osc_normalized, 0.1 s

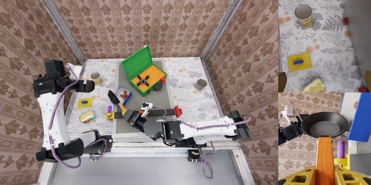R 95 86 299, 60 79 -15, 9 -25 -96, 20. L 259 330 304, 57 -8 -82, -13 -99 1, 93. Camera -108 3 845, 50 3 -87, 0 -100 -3

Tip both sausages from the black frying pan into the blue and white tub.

[-0.010, 0.014, 0.006, -0.093, -0.065, 0.001, 1.00, 0.000, 0.000, 0.000, 0.000, 0.000, 0.000, -1.00]
